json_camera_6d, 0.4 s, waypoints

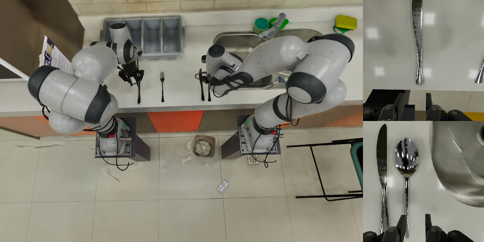R 186 -219 1245, 11 22 97, 99 -10 -9, 29. L -266 -211 1211, 3 57 82, 100 -4 0, 32. Camera 1241, -1 -26 -96
{"right": {"position": [0.186, -0.219, 1.245], "rotation": [-0.075, -0.971, 0.226, 0.991, -0.097, -0.091], "gripper": 0.029}, "left": {"position": [-0.266, -0.211, 1.211], "rotation": [-0.034, -0.821, 0.570, 0.999, -0.042, -0.002], "gripper": 0.032}}

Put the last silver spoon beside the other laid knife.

{"right": {"position": [0.304, -0.313, 1.267], "rotation": [-0.262, -0.933, 0.246, 0.962, -0.273, -0.008], "gripper": 0.028}, "left": {"position": [-0.266, -0.210, 1.211], "rotation": [-0.034, -0.820, 0.571, 0.999, -0.043, -0.002], "gripper": 0.032}}
